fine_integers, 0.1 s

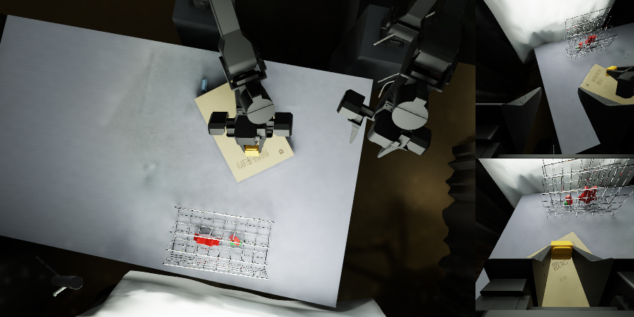R 370 -49 111, 68 23 -69, 16 -97 -17, 28. L 329 179 244, 64 -15 -75, -29 -96 -5, 60. Camera 460 -75 1239, -5 0 -100, -20 98 1
37023,-4912,11108,-27033,-1247,-11046,2751,32905,17908,24448,28569,-4455,10834,6008

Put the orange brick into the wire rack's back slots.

42872,-5546,12859,-25487,-1267,-14872,0,32906,17908,24448,28579,-4453,10839,5969
